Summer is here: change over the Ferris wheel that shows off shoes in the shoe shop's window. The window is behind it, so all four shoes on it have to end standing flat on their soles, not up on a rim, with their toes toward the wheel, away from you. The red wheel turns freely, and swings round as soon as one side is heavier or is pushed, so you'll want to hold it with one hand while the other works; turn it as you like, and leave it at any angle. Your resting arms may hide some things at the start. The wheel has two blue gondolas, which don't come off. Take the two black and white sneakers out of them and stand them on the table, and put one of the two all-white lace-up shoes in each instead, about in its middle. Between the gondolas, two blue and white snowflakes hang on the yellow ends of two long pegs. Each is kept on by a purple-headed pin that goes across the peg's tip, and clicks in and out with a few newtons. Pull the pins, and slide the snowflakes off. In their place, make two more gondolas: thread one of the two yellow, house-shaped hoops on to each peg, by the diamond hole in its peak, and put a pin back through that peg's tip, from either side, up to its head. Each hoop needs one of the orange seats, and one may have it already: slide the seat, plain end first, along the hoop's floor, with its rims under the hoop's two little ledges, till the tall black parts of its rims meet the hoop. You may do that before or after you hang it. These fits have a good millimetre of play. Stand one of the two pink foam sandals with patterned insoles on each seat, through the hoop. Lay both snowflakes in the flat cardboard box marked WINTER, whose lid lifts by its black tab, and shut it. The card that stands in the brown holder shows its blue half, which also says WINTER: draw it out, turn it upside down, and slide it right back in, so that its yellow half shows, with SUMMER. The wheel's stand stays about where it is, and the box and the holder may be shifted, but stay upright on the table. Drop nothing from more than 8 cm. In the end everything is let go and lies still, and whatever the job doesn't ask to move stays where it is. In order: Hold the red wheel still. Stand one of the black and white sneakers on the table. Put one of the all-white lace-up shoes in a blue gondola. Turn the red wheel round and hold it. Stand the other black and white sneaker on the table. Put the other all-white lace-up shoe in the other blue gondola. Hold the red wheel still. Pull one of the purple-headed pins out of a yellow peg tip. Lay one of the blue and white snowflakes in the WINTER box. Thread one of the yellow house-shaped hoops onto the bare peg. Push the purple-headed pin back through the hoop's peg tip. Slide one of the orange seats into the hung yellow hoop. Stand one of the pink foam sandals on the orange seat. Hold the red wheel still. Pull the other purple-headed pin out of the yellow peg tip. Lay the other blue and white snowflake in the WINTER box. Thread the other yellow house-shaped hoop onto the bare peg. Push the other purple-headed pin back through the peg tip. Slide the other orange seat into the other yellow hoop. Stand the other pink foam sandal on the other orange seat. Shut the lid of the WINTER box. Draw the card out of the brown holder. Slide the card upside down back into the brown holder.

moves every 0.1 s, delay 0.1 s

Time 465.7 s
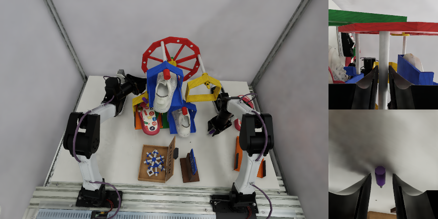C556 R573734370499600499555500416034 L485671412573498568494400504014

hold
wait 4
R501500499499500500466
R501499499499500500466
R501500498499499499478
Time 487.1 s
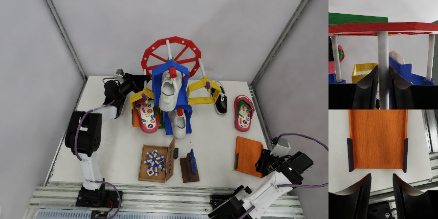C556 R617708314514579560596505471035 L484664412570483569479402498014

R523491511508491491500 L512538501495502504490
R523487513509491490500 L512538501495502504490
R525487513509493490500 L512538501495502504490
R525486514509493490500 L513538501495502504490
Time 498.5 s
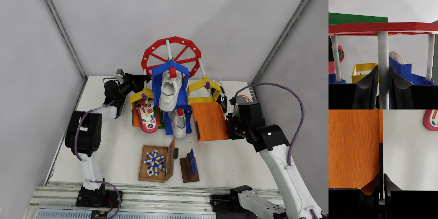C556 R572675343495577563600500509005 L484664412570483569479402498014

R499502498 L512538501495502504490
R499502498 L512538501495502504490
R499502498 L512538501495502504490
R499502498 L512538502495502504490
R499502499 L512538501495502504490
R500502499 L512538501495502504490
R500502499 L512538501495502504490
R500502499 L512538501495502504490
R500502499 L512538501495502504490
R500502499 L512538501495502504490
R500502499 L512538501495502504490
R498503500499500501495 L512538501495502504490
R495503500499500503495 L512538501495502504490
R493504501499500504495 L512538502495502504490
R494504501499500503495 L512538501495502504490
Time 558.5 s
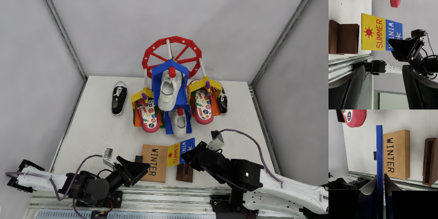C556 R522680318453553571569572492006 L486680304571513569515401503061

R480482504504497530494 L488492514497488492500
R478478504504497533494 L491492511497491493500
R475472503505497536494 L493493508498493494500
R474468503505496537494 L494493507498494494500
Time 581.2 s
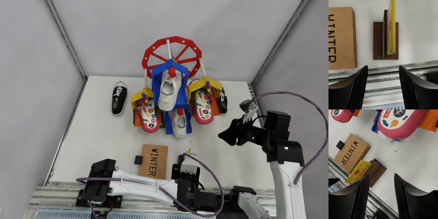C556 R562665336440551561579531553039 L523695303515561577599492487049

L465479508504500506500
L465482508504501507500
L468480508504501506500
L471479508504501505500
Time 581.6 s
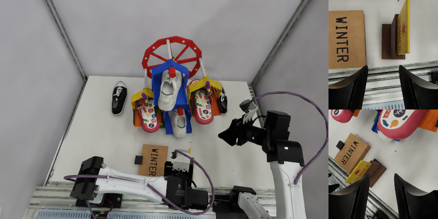C556 R562665336440551561579531553039 L517692304515562577599493487049

L474481507504501505500
L475484507504501506500
L476485507504501506500
L476485508504501506500
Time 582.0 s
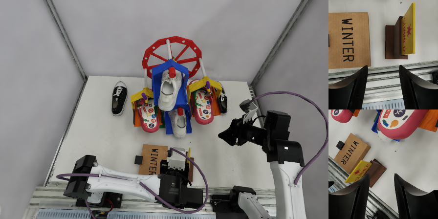C556 R562665336440551561579531553039 L514690304515562577599492487049

L476484507504501506500
L478485507504501506500
L480487507504501506500
L482489507504501506500
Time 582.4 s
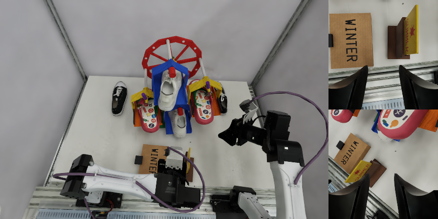C556 R562665336440551561579531553039 L512688304515562577599492487049

L483489507504501506500
L484489507504501505500
L484489507504501505500
L486490506504500505500
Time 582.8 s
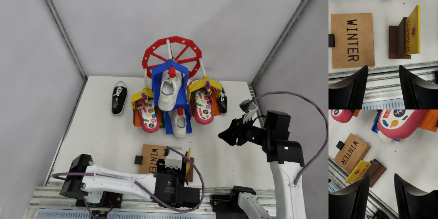C556 R562665336440551561579531553039 L511688305515562577599493487049

L489492506504500505500
L494496505504500504500
L498497504503500502500
L502497502
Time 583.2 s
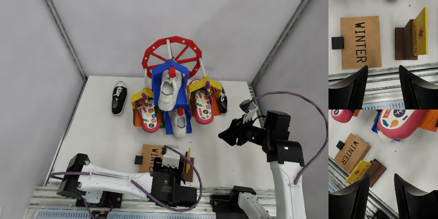C556 R562665336440551561579531553039 L507686306512560579599498487049

L503498501
L504499500
L504499500
L504500499
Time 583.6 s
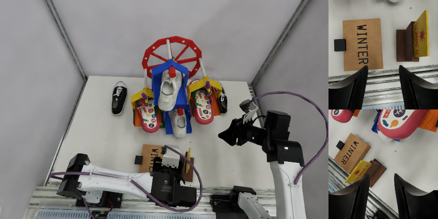C556 R562665336440551561579531553039 L507686306512559580599498487049

L504500499
L503500499
L503501499
L502502499
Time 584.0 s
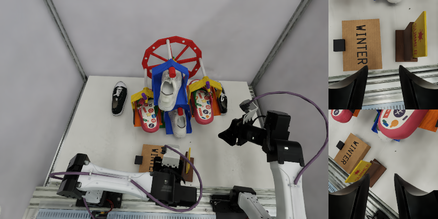C556 R562665336440551561579531553039 L507685306512559580599498487049

L502502499
hold
hold
hold
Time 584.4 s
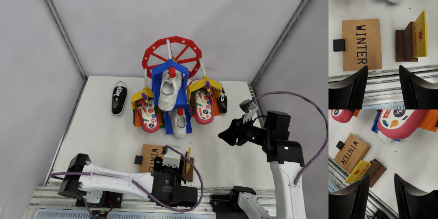C556 R562665336440551561579531553039 L508686306512559580599498487049

hold
hold
hold
hold
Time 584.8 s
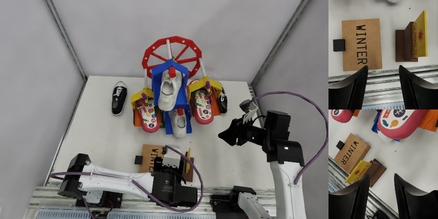C556 R562665336440551561579531553039 L508686306512559580599498487049

hold
hold
hold
hold
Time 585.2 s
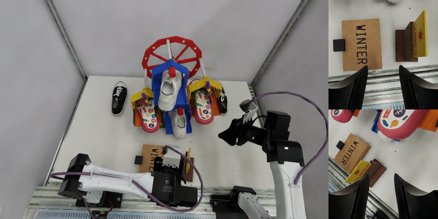C556 R562665336440551561579531553039 L508686306512559580599498487049

hold
hold
hold
hold
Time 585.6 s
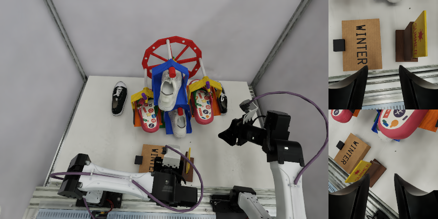C556 R562665336440551561579531553039 L508686306512559580599498487049

done
